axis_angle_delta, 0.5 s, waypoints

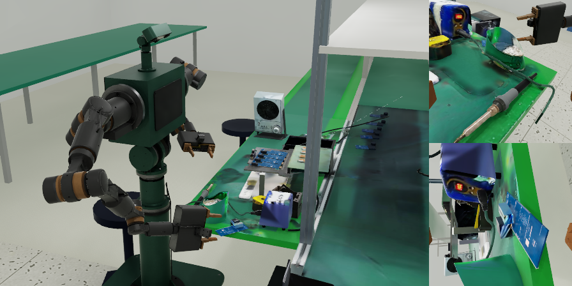R 381 -292 51, 62 75 -25, -11 -24 -97, 72. L 180 99 133, 58 -79 -19, -78 -61 18, 71. Camera 867 -1612 857, -33 88 -34, 94 35 0

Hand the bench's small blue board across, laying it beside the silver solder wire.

right position: -2.6 2.1 -4.6; rotation: 0.88 -0.45 -0.13 14.4; gripper: 7.2
left gripper: 7.2
